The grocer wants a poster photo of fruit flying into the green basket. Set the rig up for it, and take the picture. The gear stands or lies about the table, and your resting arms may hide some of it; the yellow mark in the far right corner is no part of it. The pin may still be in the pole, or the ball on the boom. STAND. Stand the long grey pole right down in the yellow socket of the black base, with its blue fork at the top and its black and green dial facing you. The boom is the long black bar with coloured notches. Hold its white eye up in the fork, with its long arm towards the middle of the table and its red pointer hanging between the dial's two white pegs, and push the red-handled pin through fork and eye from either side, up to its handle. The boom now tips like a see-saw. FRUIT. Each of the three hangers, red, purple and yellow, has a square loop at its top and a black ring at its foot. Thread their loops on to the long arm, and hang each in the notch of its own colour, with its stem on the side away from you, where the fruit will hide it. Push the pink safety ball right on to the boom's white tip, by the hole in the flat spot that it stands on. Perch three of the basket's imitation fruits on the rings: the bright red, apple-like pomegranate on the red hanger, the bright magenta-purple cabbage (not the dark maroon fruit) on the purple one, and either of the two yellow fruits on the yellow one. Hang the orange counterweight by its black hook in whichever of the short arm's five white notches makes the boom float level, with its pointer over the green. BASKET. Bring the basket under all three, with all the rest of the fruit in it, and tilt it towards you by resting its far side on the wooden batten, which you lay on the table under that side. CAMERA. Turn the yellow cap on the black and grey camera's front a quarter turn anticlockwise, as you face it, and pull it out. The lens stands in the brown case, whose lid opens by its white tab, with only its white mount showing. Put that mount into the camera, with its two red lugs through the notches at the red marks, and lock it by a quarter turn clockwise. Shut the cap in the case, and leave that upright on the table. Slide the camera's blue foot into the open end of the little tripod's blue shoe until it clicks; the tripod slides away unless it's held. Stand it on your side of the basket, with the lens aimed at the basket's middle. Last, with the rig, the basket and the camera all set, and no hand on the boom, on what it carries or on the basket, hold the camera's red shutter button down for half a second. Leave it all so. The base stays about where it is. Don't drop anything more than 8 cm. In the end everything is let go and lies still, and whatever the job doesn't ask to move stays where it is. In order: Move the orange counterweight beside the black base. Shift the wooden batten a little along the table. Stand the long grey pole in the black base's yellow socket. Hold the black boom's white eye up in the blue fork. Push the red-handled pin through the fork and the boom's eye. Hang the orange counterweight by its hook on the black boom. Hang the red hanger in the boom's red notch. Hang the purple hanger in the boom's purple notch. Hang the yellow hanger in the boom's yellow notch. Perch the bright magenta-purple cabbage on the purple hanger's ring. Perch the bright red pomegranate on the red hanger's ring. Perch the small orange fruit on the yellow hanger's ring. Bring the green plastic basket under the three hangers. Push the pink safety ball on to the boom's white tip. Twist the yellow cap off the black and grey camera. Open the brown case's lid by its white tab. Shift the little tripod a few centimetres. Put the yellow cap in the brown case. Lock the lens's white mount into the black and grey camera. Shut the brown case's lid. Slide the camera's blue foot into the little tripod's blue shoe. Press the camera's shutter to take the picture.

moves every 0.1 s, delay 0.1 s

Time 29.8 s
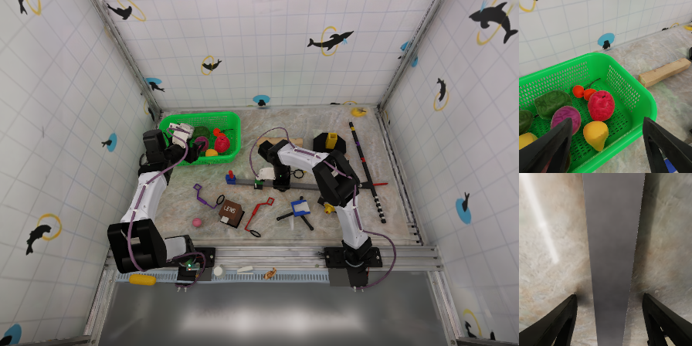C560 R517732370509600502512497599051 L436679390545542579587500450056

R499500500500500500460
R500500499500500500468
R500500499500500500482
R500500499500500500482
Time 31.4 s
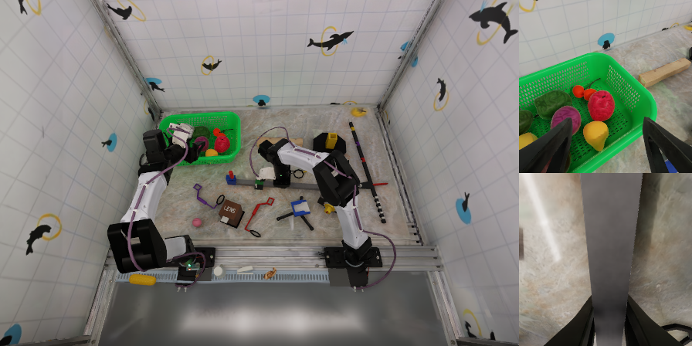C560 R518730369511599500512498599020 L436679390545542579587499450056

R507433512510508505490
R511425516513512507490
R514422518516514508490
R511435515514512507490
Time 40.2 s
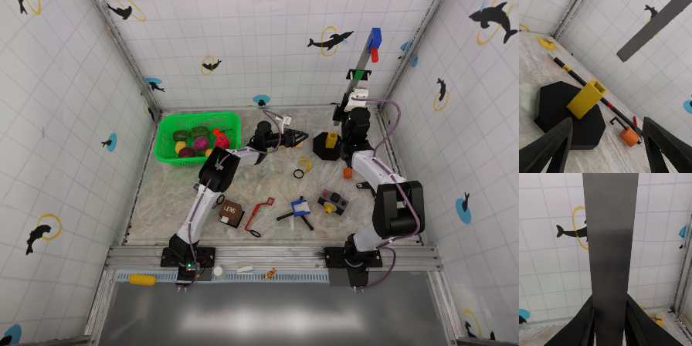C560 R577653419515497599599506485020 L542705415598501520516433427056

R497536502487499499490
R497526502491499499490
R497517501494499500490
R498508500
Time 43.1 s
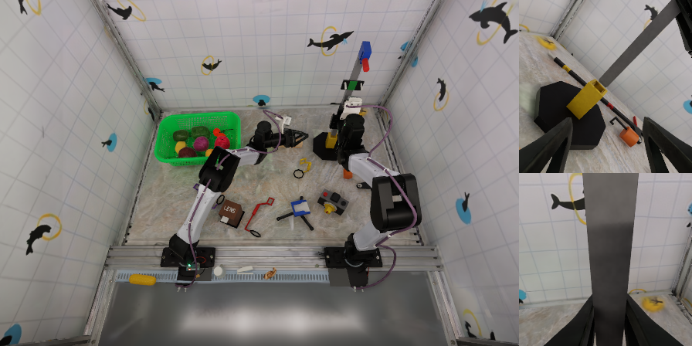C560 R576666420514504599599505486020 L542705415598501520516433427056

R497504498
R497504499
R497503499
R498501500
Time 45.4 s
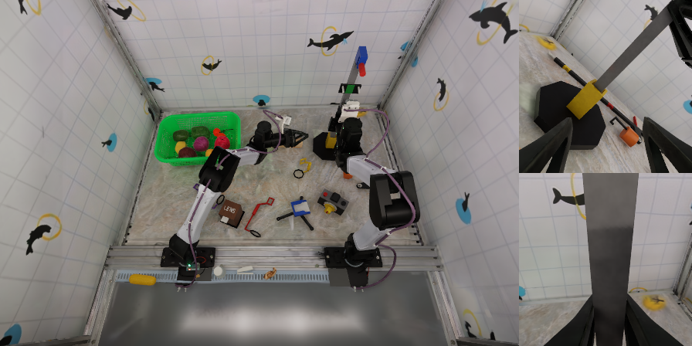C560 R575669420514504599599503486020 L542705415598501520516433427056

R504506500
R504508500
R505508500
R505508500
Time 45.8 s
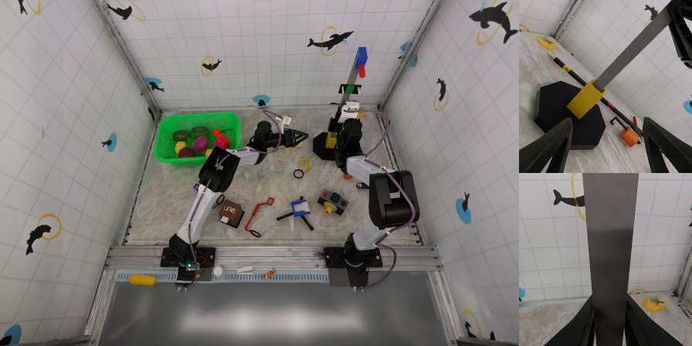C560 R575669420513502599599503486020 L542705415598501520516433427056

R505507500
R505507500
R503507500
R503507500
R503506500
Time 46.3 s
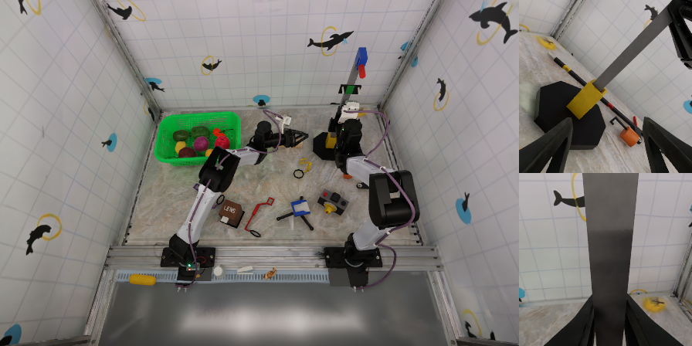C560 R575669420513502599599503486020 L542705415598501520516433427056

R502506500
R502506500
R502506500
R502506500
R502506500
R502506500
R501506500
R501506500
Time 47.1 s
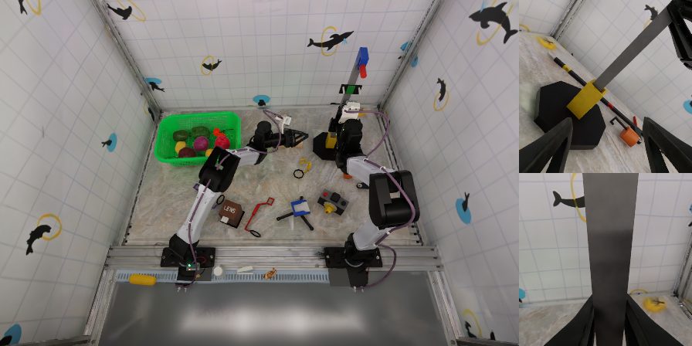C560 R576669420513502599599504486020 L542705415598501520516433427056

R501506500
R501506500
R499510500
R498514501497500499490
R498517501497500499490
R498521502496500499490
R498525502495500499490
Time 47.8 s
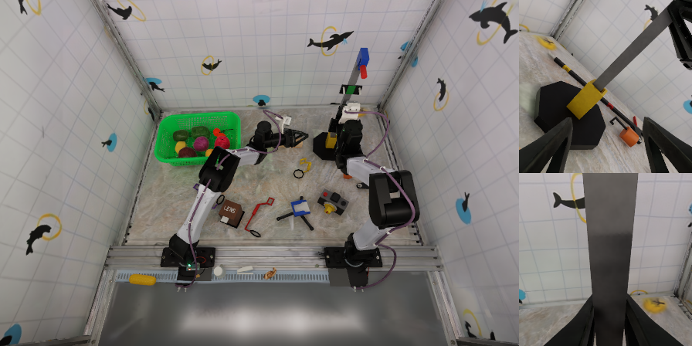C560 R576669420513500599599504487020 L542705415598501520516433427056

R498530502494500499490
R498534502493500499490
R497538503492500499490
R497542503490500499490
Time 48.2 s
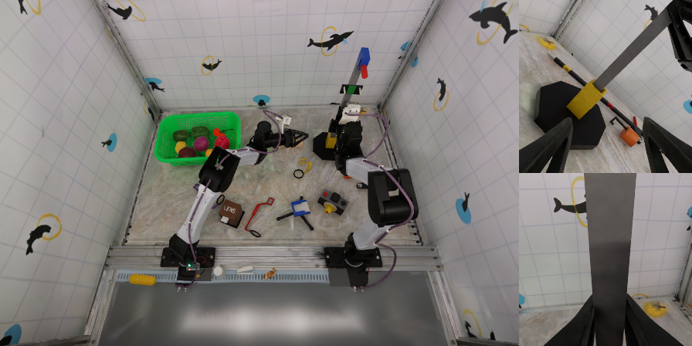C560 R576670420514496599599505486020 L542705415598501520516433427056

R497546502488500499490
R495539501490499500490
R496523498495499500490
R495526499495499500490
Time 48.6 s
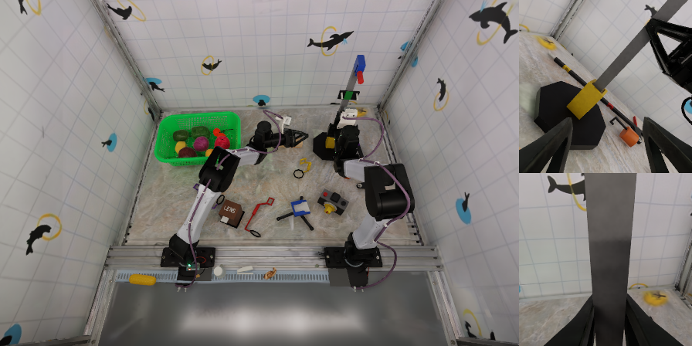C560 R576678421514501599599504486020 L542705415598501520516433427056

R495526499495499499490
R495522500495499499490
R495521500495499499490
R495520500495499499490
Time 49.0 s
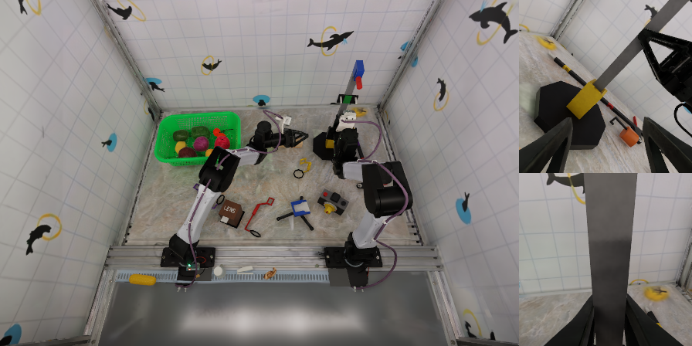C560 R576682421514502599599504486020 L542705415598501520516433427056

R495520500495499499490
R495517500496499499490
R495515500497499499490
R495512500
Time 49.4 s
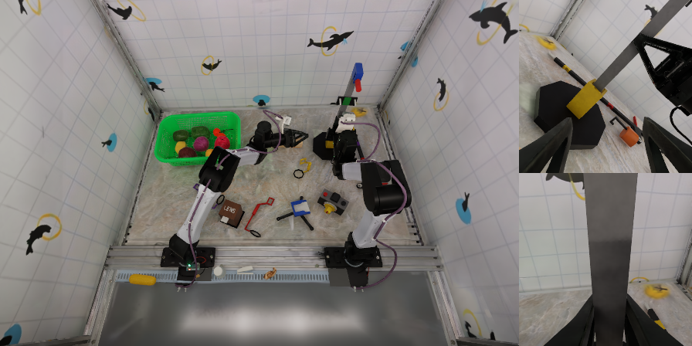C560 R576684421514502599599504486020 L542705415598501520516433427056

R495509500498500499490
R495506500
R495506500
R495505500
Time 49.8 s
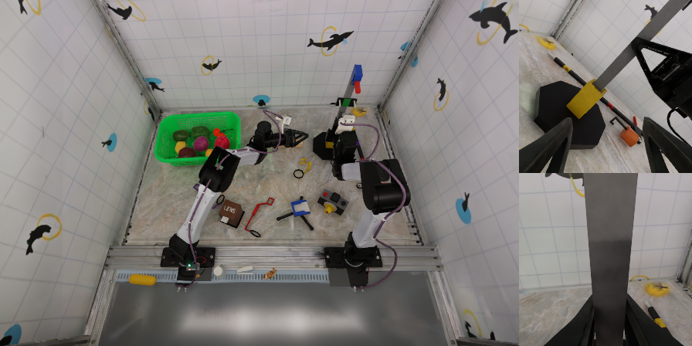C560 R576685421514502599599504486020 L542705415598501520516433427056

R495505500
R495505500
R497505500
R497504500
R497505500
R497504500
R498504500
R498504500
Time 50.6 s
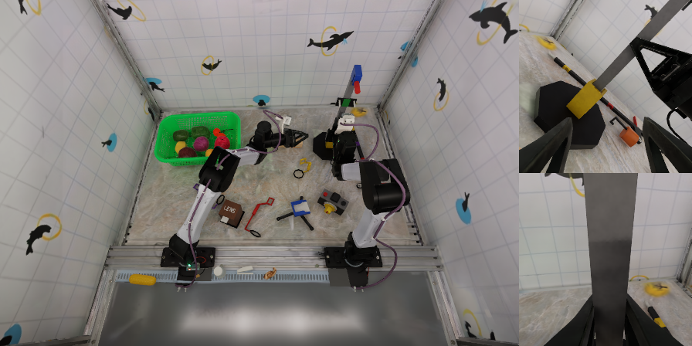C560 R576686421514502599599504486020 L542705415598501520516433427056

R498504500
R498504500
R498504500
R498504500
R498504500
R498504500
R498504500
R498504500
R499504500
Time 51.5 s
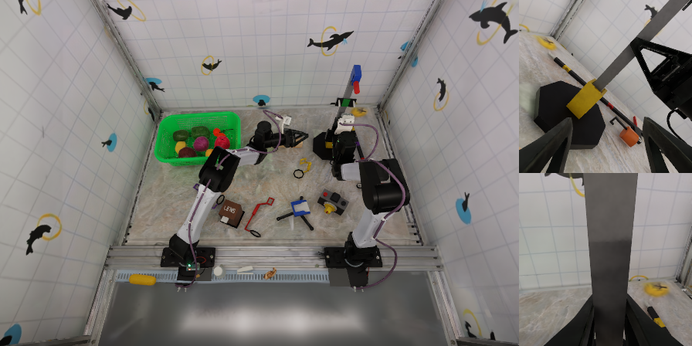C560 R576686421515502599599504485020 L542705415598501520516433427056

R499503500
R500503500
hold
hold
R500500500500500500540 L489491496495499500492
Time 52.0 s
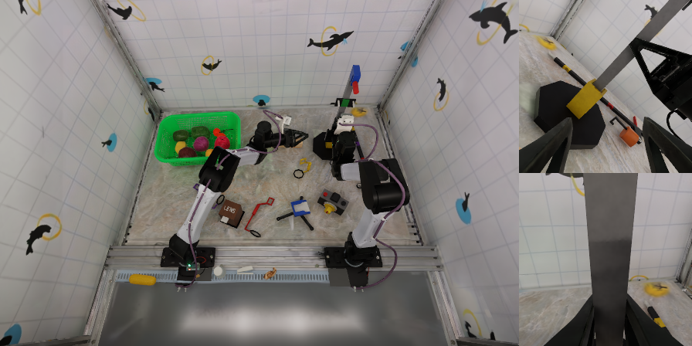C560 R576686421514502599599503486020 L542705415598501520516433427056

R500500499500500500540 L478482492490499500492
R500497499501500500532 L472476489487498500488
R501479496507500500500 L466457487488498498492
R501470493510501501500 L462440487490498496495
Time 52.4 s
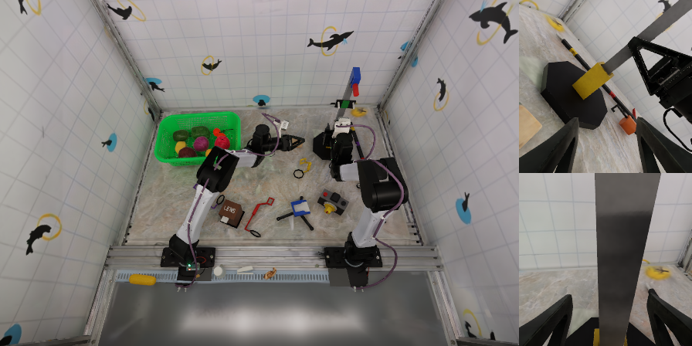C560 R575694420514512598599500486059 L537709411597508521520425437043

R501469491511501501500 L464439485491499495500
R500465487512500501500 L465446481490501496500
R502458483513501502500 L464456477487502497500
R502453481515501502500 L464464475485503498500
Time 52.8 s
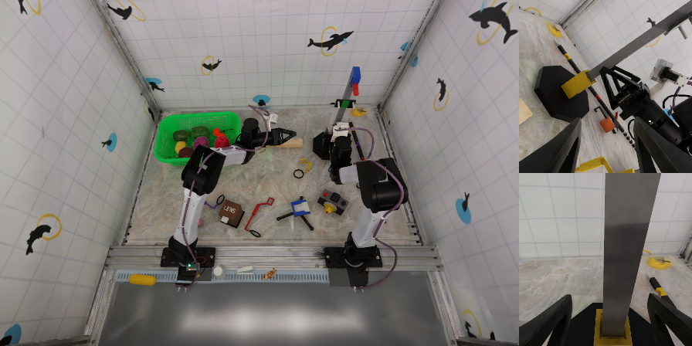C560 R574698417513517598599499487060 L527696408597507523519418446041

R505452481513501502500 L462464474485503498500
R508456482511501502500 L462461472486504498500
R511461482508501502500 L462462470486504498500
R515467484505501502500 L463461469486505497500
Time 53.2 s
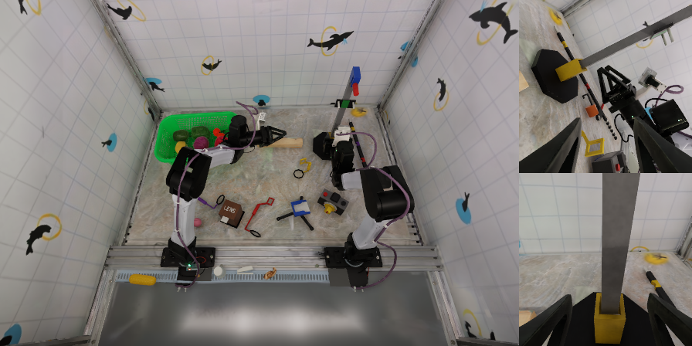C560 R574697410512518598599499488060 L516689403597510521517410460041

R518472486501500502500 L464462467486506497500
R520476488499500502500 L465464467486506497500
R521480490496499502500 L466465466486506497500
R520484491494498502500 L466464464486507497500
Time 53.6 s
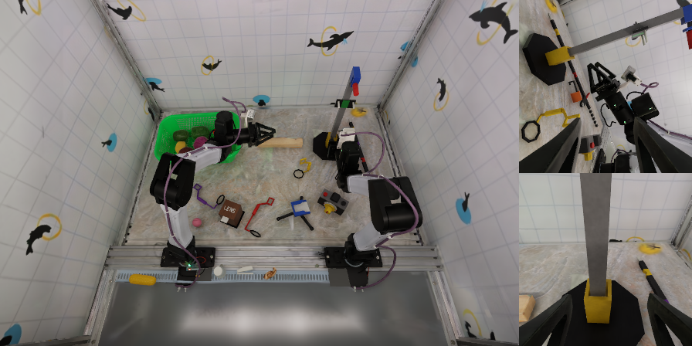C560 R579697405512529595599498488060 L505678396598509516513405473041

R520485492493498502500 L467465464487507497500
R520481495494498501500 L466466463487507497500
R519475498495497501500 L466468463488506497500
R519473499496496500500 L466470463488506497500
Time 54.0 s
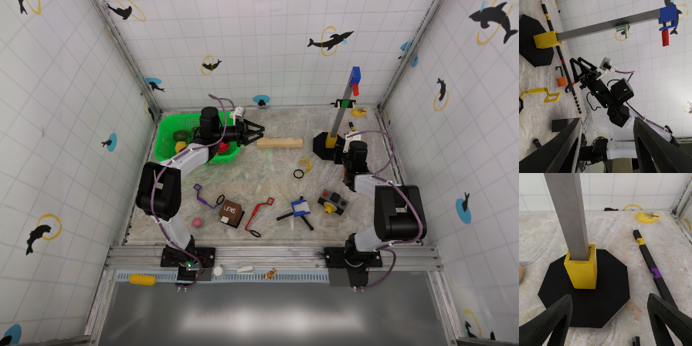C560 R584704401511546588599498489060 L496669390599508512510402482041

R522476497493496499500 L465471463488505497500
R524480495491495499500 L464472463488505497500
R518477499495495499500 L474480469491505497500
R519480497494495498500 L480486473493504498500
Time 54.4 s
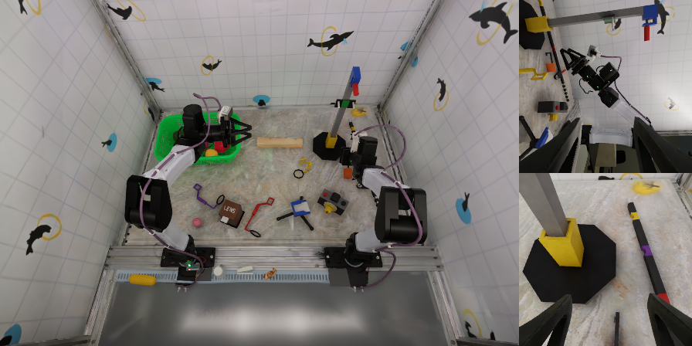C560 R590707397509562578600499490060 L486660384599506510507401491041

R521484496491494498500 L485492476493504498500
R527488495488494498500 L488495479494503499500
R530494494485494498500 L491494482497502499500
R528501491482493499500 L495494484
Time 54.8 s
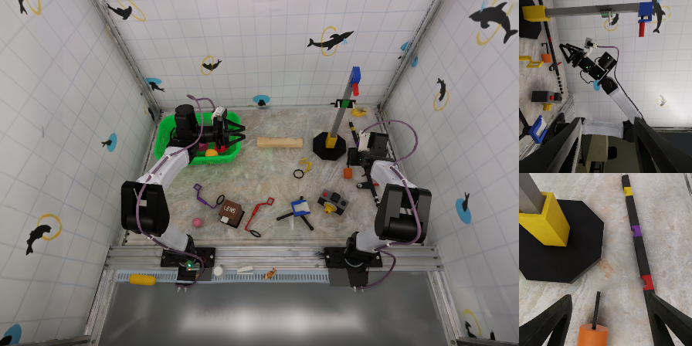C560 R597709394506575566600498493060 L482658381600505508505400497041

R527504489481493499500 L496495485
R527502490482494499500 L496495486
R524499491485494499500 L496495486
R521497493489495498500 L496494488
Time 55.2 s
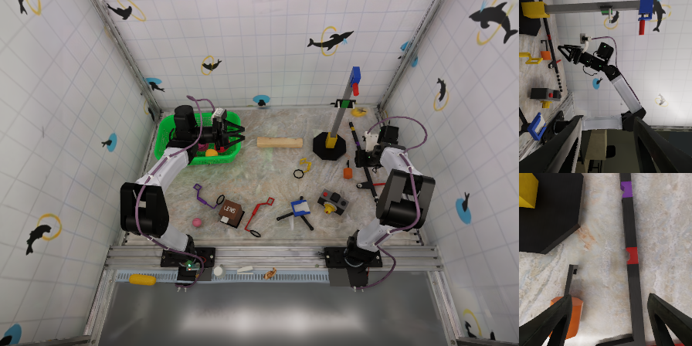C560 R604715390503589545600498497060 L481658380600505507505400497041

R517492497495496498500 L497496493
R516491499497496498500 L499500497
R518490502498497497500 L500503500
R520489505499498497500 L500503501
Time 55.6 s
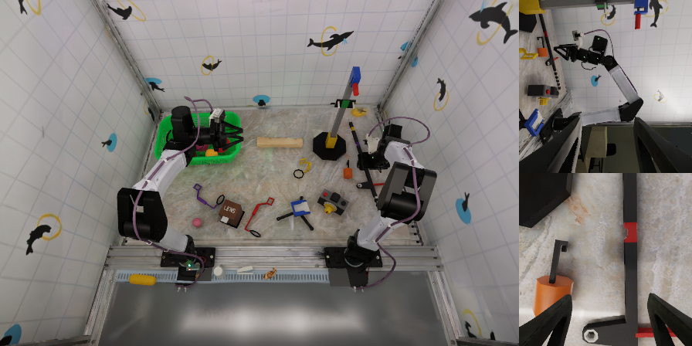C560 R606718386500595532600500501060 L481656377600504506504400496041

R520490505499498497500
R519489505500498496500
R520490505500499496500
R520490505500499496500
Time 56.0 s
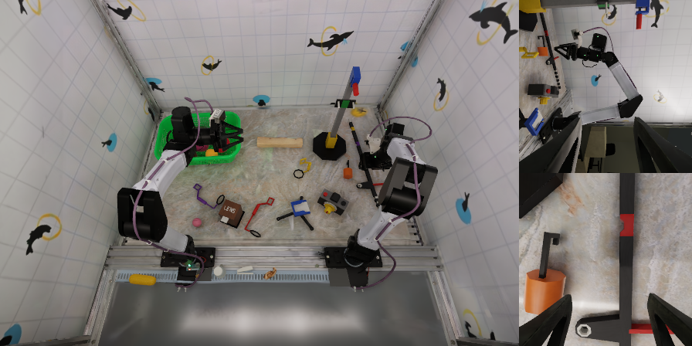C560 R608719385498597526600502503060 L481657377600504506504400497041

R520489506501499496500
R518488507503499495500
R516487508504500495500
R515486509505500495500
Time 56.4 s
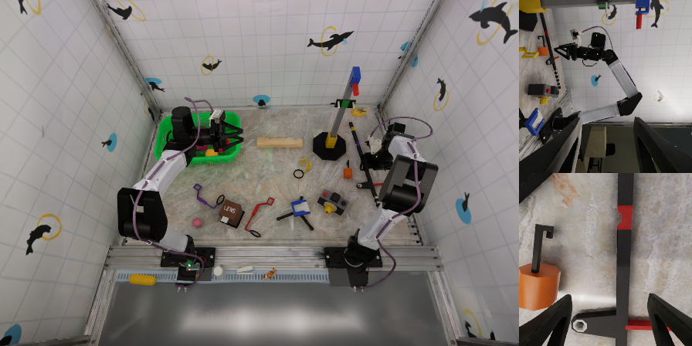C560 R609720385497598521600502504060 L481657377600504506504400497041

R515486510506500495500
R515486511506500495500
R514487510506500496500
R510490508505500497500
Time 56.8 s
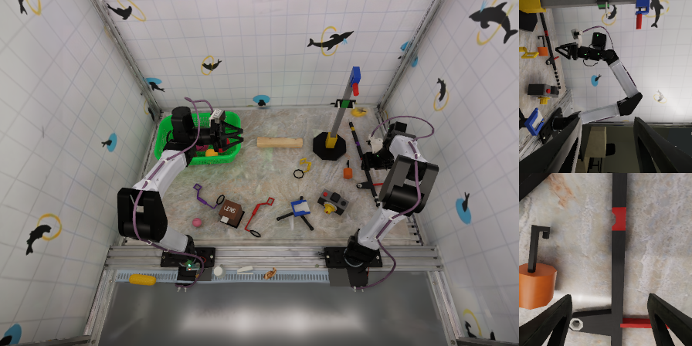C560 R611719385499597522600500504060 L481657377600504506504400497041

R506493506504500498500
R502495504
R501495504
R501495504
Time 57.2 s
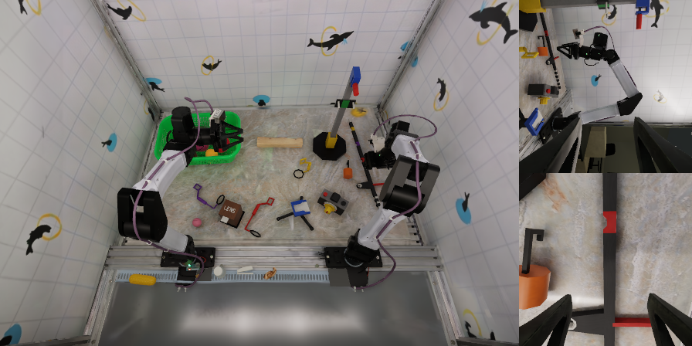C560 R612718386500597523600499504060 L481657377600504506504400497041

R501495503
R501496503
R500496502
R500496501
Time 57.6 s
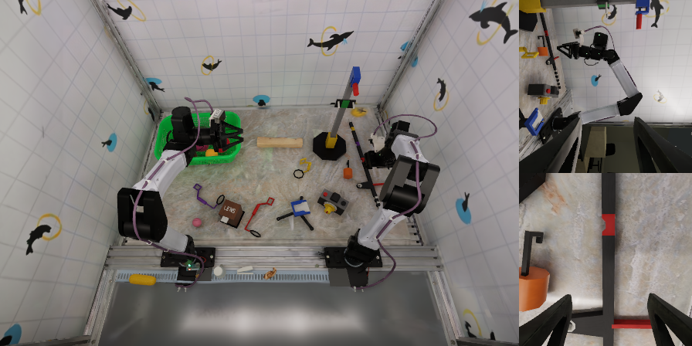C560 R612718386500597524600499504060 L481657377600504506504400497041

R500497500
hold
hold
hold
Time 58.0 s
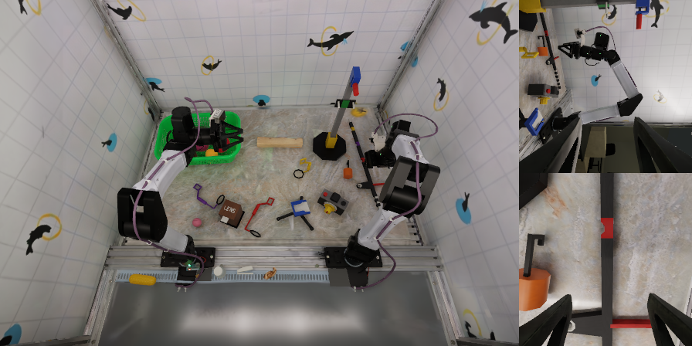C560 R613716387501597526600498504060 L481657377600504506504400497041

hold
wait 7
R498513503499500500481
R496522506499500500481
R495527507499500501489
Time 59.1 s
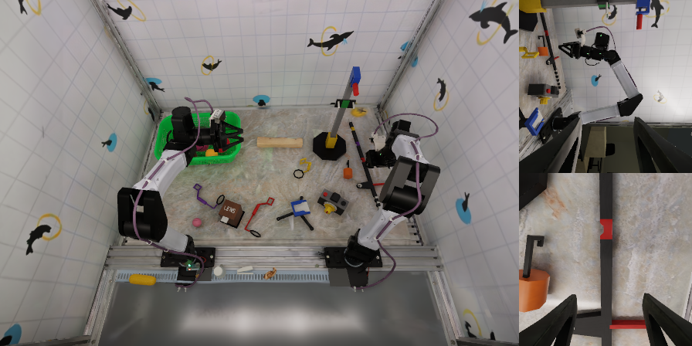C560 R613716387501596527600498504046 L481657377600504506504400497041

R495532505
R495534505497501502500
R494533504496500502500
R493529504496500502500
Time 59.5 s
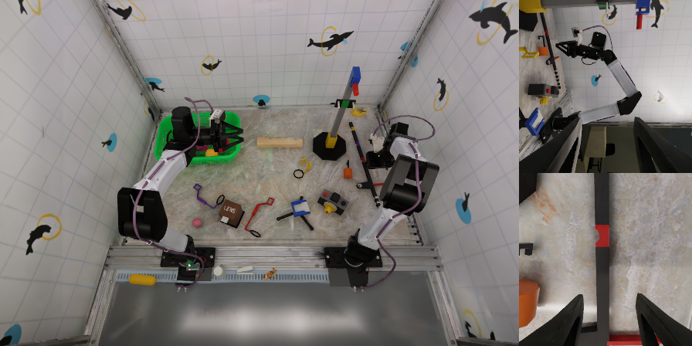C560 R614722389502596528600497504041 L481657377600504506504400497041

R493526503497500501500
R492526502497500501500
R492526501496500502500
R492525501496500502500
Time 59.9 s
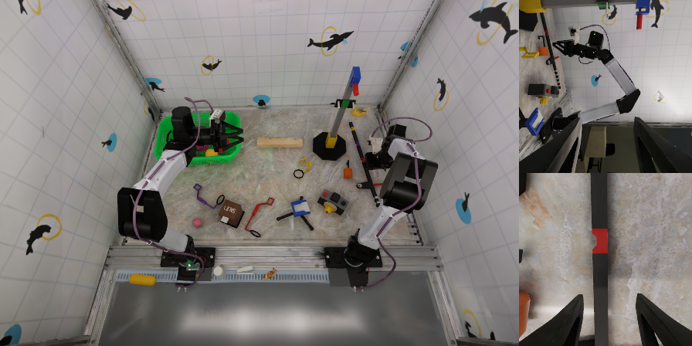C560 R614724390502596529600496504041 L481657377600504506504400497041

R492524500495500502500
R492523499496500502500
R491521498495500502500
R491520498495500502500
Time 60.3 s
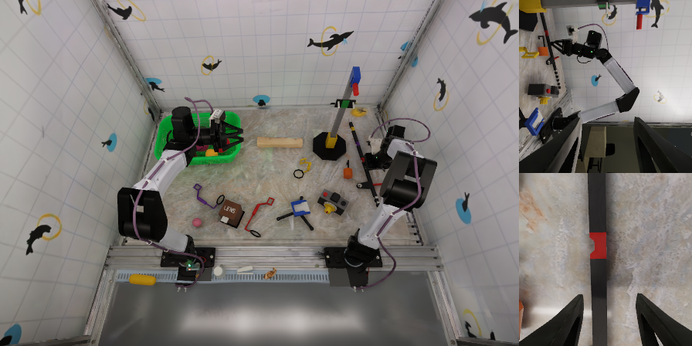C560 R614726391502596529600496503041 L481657377600504506504400497041

R491519498495500502500
R491518498495500502500
R492518497496500502500
R492518497496500502500
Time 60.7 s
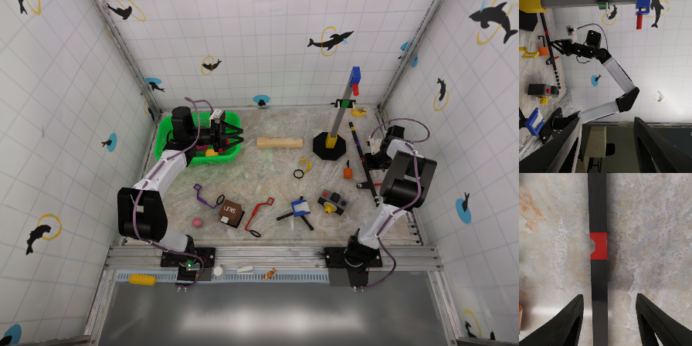C560 R614727391502596529600497503041 L481657377600504506504400497041

R493515497496500502500
R495510498497500501500
R498503499
hold
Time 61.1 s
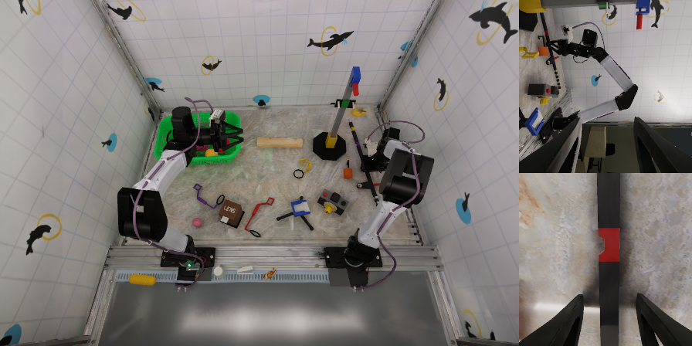C560 R612731390501597526600498503041 L481657377600504506504400497041

R500500499500500500460
R500500499500500500460
R499500499500500500482
R499500499500500500488
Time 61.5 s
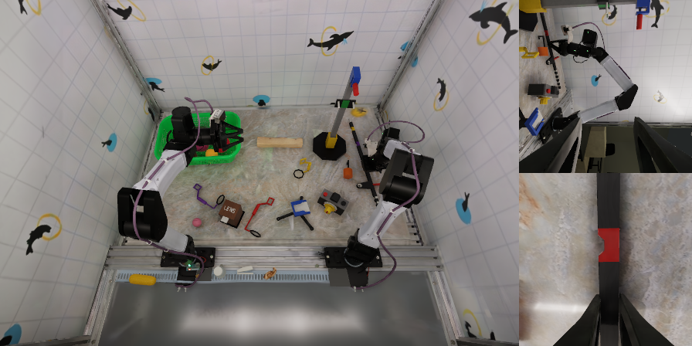C560 R612731390501597526600498503013 L481657377600504506504400497041

R499500499500500500488
R499500499500500500488
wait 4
R500492499
R500485499
R500475499
R501465500501500501490
R500451499503502503490
R500439499507504504490
R499431500512507505490
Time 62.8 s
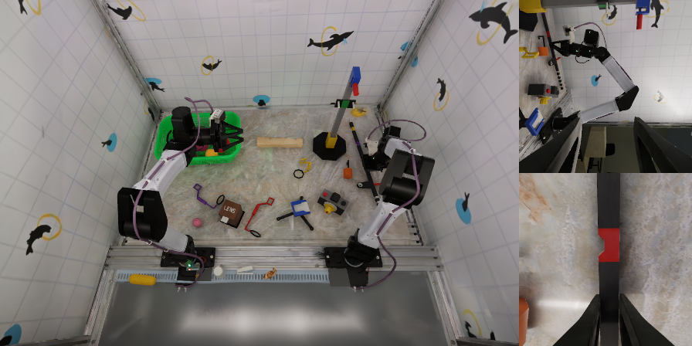C560 R612727389501597524600499503013 L481657377600504506504400497041

R496428500515508508490
R497438500514508508490
R496440499514508510490
R494440499515508511490
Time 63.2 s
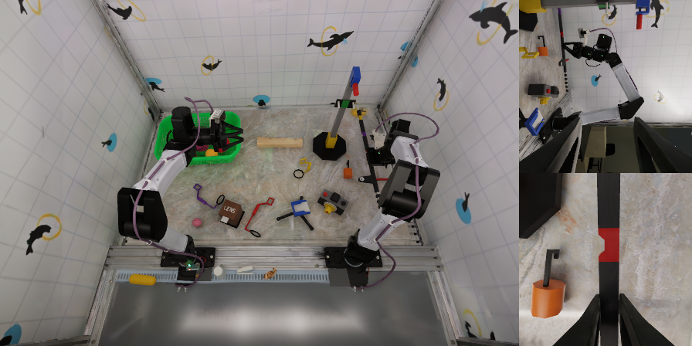C560 R610712388499594534600503496013 L481657377600504506504400497041

R493438499517508512490
R491434499518508512490
R489433498519507512490
R486434496518507513490
